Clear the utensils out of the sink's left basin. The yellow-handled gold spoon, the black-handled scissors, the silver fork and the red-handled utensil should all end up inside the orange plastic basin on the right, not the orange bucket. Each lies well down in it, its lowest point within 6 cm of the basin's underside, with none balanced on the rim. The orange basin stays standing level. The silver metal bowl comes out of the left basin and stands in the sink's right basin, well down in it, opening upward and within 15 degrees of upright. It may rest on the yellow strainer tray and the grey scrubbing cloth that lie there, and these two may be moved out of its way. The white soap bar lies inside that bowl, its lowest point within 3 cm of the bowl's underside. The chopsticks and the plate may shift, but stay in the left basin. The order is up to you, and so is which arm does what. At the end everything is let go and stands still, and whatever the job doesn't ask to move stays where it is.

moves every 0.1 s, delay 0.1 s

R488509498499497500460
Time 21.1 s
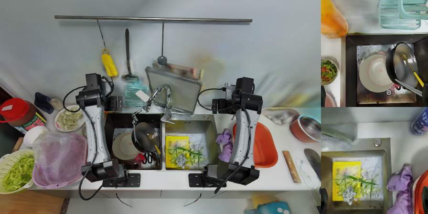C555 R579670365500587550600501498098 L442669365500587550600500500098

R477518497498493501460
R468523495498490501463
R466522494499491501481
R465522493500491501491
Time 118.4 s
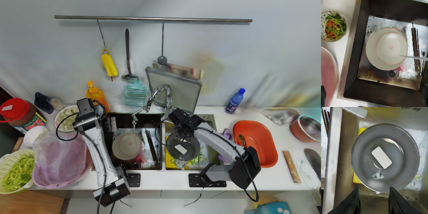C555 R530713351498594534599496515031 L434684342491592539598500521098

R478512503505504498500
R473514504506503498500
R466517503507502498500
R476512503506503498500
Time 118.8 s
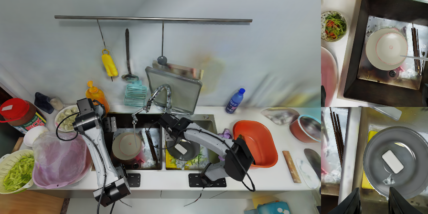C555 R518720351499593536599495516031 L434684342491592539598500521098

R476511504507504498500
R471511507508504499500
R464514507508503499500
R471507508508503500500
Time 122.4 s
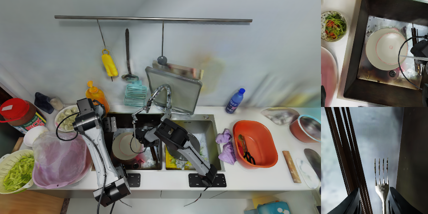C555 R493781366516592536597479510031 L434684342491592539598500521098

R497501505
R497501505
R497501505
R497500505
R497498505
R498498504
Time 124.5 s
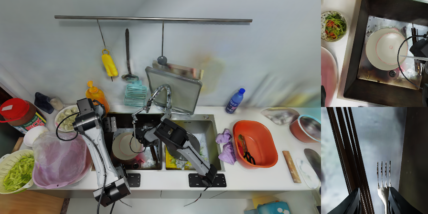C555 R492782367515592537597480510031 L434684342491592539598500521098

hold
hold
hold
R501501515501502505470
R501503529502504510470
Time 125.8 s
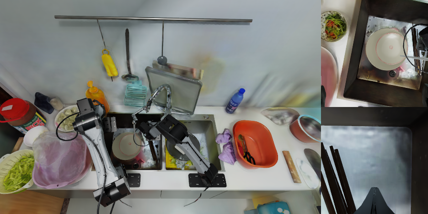C555 R493792382507591541600492502000 L434684342491592539598500521098

R496513496497498502500
R496507496497499502500
R498506495497499501500
R499506494497499501500
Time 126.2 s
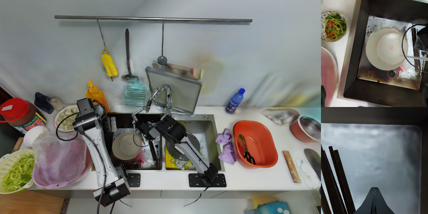C555 R492793382506591542600492503000 L434684342491592539598500521098

R494506492497499501500
R489506491497499501500
R485506490497499501500
R484506488496499501500
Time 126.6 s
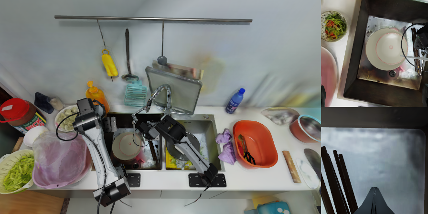C555 R491793383505590542600493503000 L434684342491592539598500521098

R487506487496499501500
R487505486496499501500
R487505486496500501500
R485505486497499501500
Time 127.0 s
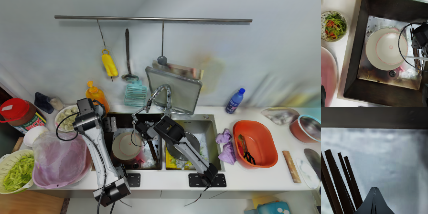C555 R488793383506591542600492503000 L434684342491592539598500521098

R488505487497499501500
R490505487497499501500
R490505487496500501500
R488505487496500501500
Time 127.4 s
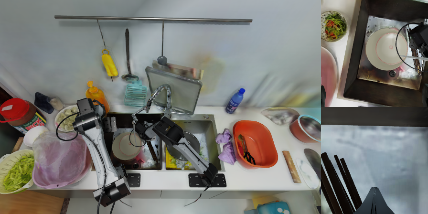C555 R486793383506591542600492503000 L434684342491592539598500521098

R487505487497499501500
R490505487497499501500
R493505487497499501500
R495505488497499501500
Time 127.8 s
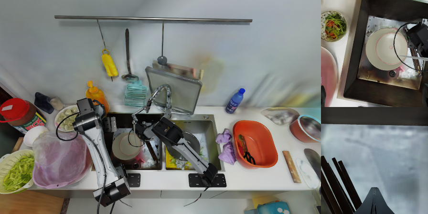C555 R484793382506591542600492503000 L434684342491592539598500521098

R495505488497499501500
R495505488497499501500
R495505488497499501500
R495505488497499501500
R495505488497499501500
R495505488497499501500
R495505489497499500500
R496505490497499500500
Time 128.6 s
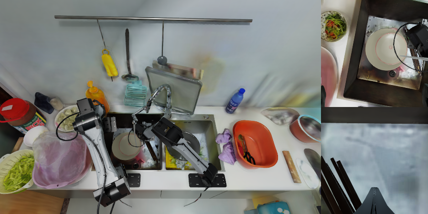C555 R483793382506591542600493502000 L434684342491592539598500521098

R497505491497498500500
R497505492497498500500
R497505493497498500500
R498495494497498500500
R497486496498498500500
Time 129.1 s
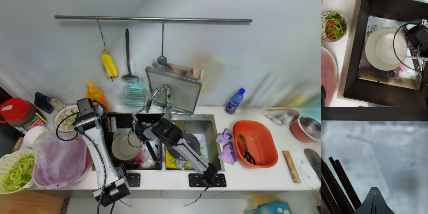C555 R483793381506591542600492501000 L434684342491592539598500521098

R496476498
R496467500
R502463494498501498500
R509460488498503493500
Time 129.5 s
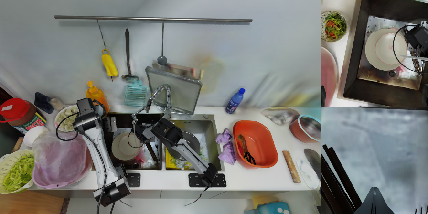C555 R484792378509592537599489503000 L434684342491592539598500521098

R516466480497506489500
R519473478499507487500
R511476490502507492500
R510476493503507492500
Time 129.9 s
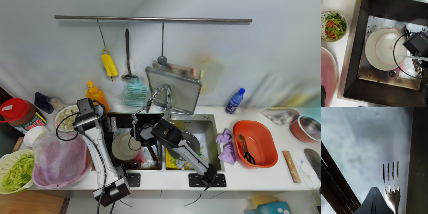C555 R492788366528592527596471502000 L434684342491592539598500521098

R515476489502508489500
R511479493503507491500
R511485491504506492500
R516490488502507490500
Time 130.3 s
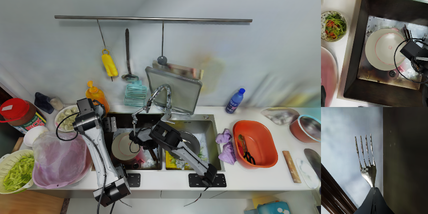C555 R497784360541589522591459498000 L434684342491592539598500521098

R520497489502505491500
R518505494503504495500
R518509498503502497500
R522511497502502496500
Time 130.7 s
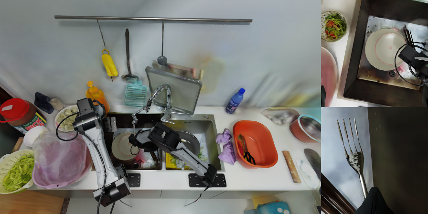C555 R501785355546586520589454494000 L434684342491592539598500521098

R519511499502501496500
R516511501502500496500
R512510502502500497500
R511509503501500497500
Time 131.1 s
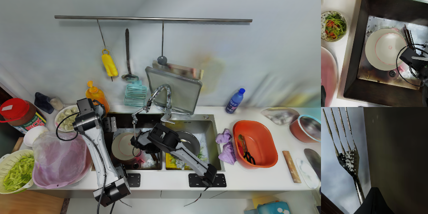C555 R503788354547586520588454493000 L434684342491592539598500521098

R511505503501500497500
R508504504501500497500
R506504505
R504504506
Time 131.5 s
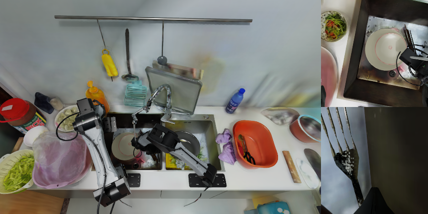C555 R504791354548586519588452494000 L434684342491592539598500521098

R502504507
R501504507
R501502508
R501500508
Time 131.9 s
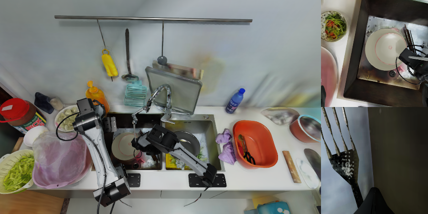C555 R504793354549585519587451494000 L434684342491592539598500521098

R501499508
R501499507
R501499507
R501499507
R502499507
R502499507
R502499506
R502499507
R502499506
R502499506
R502499506
R502499507
R502499506
R502499506
R502499506
R502499506
R502499506
R502499506
R502499506
R502499506
R501499504
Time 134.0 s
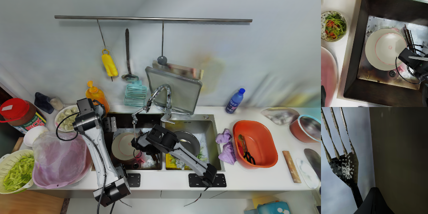C555 R504793354549585520587451494000 L434684342491592539598500521098

R500499502
hold
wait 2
R498500502
R495499502
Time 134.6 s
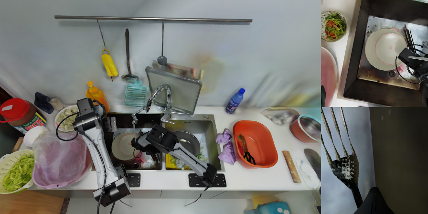C555 R503793355549585521587451494000 L434684342491592539598500521098

R493499502
R492499501
R492499501
R492499501
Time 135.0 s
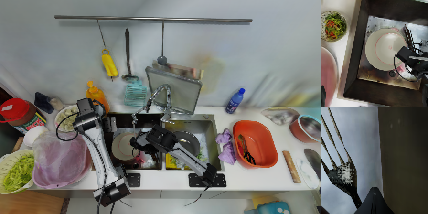C555 R501793356549585521587451493000 L434684342491592539598500521098

R495500500
R498500498
R500489497
R500479497
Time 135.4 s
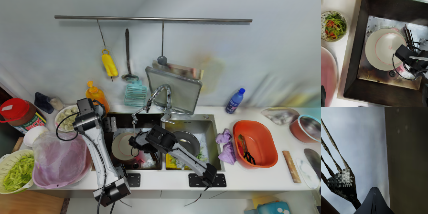C555 R500793357549584521587451493000 L434684342491592539598500521098

R499469499
R496460502501500503500
R489458509503495509500
R486461513504491513500
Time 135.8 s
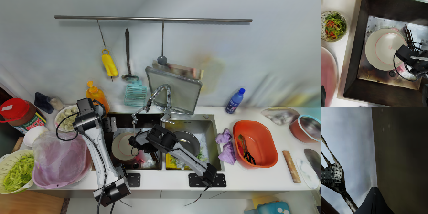C555 R500787357549585522587452493000 L434684342491592539598500521098

R485471515503486515500
R488477515502484514500
R492481515501483513500
R493482514501482513500
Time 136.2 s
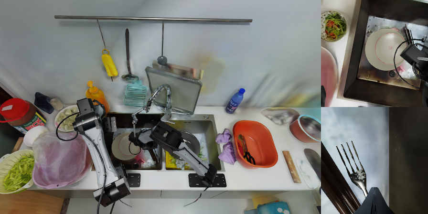C555 R494783363528590533595469502000 L434684342491592539598500521098

R492484512500483512500
R492486510499484511500
R493489507498486509500
R496490503498489506500
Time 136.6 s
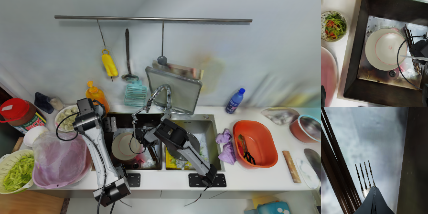C555 R491782368512591539597481514000 L434684342491592539598500521098

R497491500498492504500
R496493500498494503500
R496494502498496504500
R497496503498497504500
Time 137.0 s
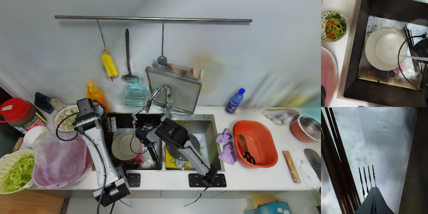C555 R491782369509592539597483519000 L434684342491592539598500521098

R498499503498497503500
R499499501498497502500
R499499499498498502500
R500499498498498502500
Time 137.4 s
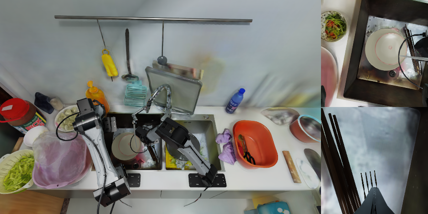C555 R490782370506592539597485520000 L434684342491592539598500521098

R500499497498498502500
R501499496497498501500
R502499496497498500500
R502499496497498500500
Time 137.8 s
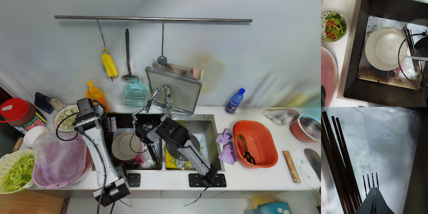C555 R489782371505592540597486520000 L434684342491592539598500521098

R502499496497498501500
R502499496497499501500
R502499496497499501500
R502499496497499500500
R502499496497498500500
R502499496497498501500
R501499497
R502499496
R502499497
R502499497
R502499497
R501499496
R501499496
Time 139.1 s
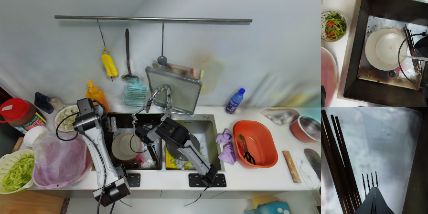C555 R489782371505592539597486521000 L434684342491592539598500521098

R502499496
R502498497
R502498497
R502498497
R502498497
R502501499498498501533
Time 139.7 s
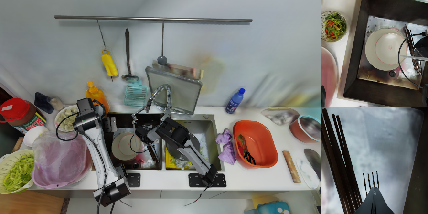C555 R489783370505592538597486522000 L434684342491592539598500521098

R500503502499496502533
R498506506499494504519
R499510505498493504500
R502510502497493502500
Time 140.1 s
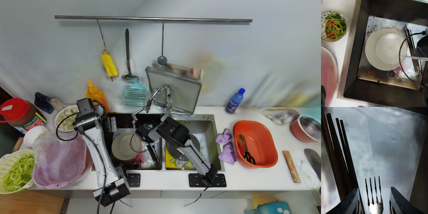C555 R488783373498592539596491525032 L434684342491592539598500521098

R503513499496494500500
R503516497496494499500
R502517497497495500500
R502513497498496500500
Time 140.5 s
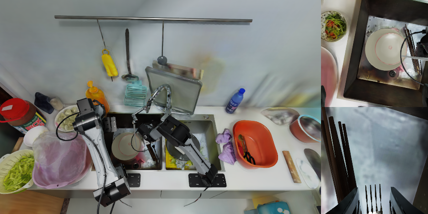C555 R488786374495593538595493530032 L434684342491592539598500521098

R502512497498497500500
R503514496498498499500
R504516495497498499500
R504513495497499499500
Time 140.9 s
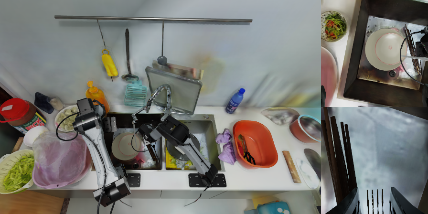C555 R488787374493592537595494532032 L434684342491592539598500521098

R503509497
R502506498
R502506498
R501506497
R501506497
R501505497
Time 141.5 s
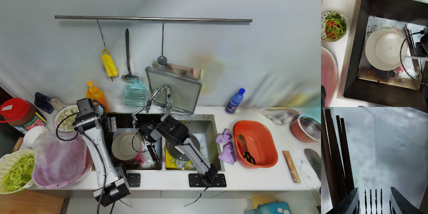C555 R489789374494593536595494532032 L434684342491592539598500521098

R501504498
R501504498
R501504498
R501504498
R501504498
R501503498
R500502499
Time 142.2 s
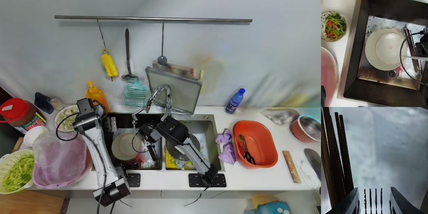C555 R489789374494593535594494532032 L434684342491592539598500521098

hold
R500503500
R500505500
R500507500
R500507500
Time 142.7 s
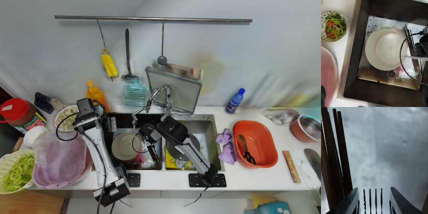C555 R489791373494593535594494532032 L434684342491592539598500521098

R499506501
R498505501
R497502502
R497500502
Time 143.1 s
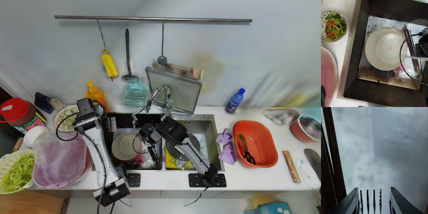C555 R490793373494594535594494532032 L434684342491592539598500521098

R497500503
R496500502
R496500502
R497500502
R496500503
R497500502
R496500502
R497500502
R497500502
R497500502
R497500502
R497500502
R497500502
R497500502501500500468
R497501502501500500468
R500501501500500499481
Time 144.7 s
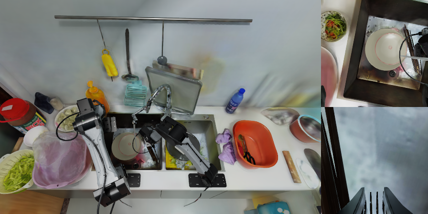C555 R489793373493593535594494533020 L434684342491592539598500521098

R500501501501500499481
R500501500501500499481
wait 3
R496493497502502500490
R492484494503505501490
R486467490505509503490
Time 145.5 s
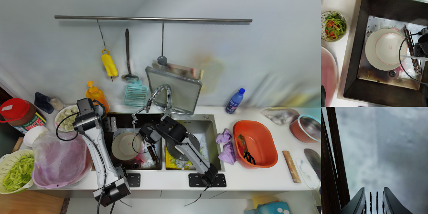C555 R489793373494593535595494532020 L434684342491592539598500521098

R478450485508512505490
R479451491508510506490
R483459500507507507490
R495474503505506504490
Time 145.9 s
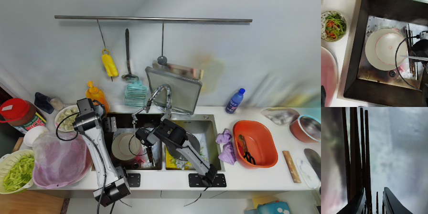C555 R483786368494592539596495527020 L434684342491592539598500521098

R501483502503504501490
R502484502503503501490
R502484503502503501490
R502484502502502501490
